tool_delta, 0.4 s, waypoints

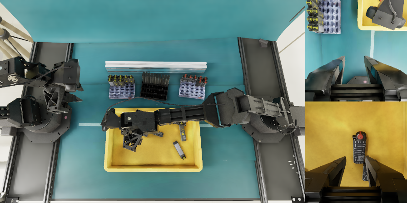R -38 777 94, 17 98 -7, 33 1 95, 31. L -237 592 202, 41 91 1, 2 0 -100, 31. Camera 806, 1 96 29, 100 -1 0

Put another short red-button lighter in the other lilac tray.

R500504515499497501501 L500500500500500500501
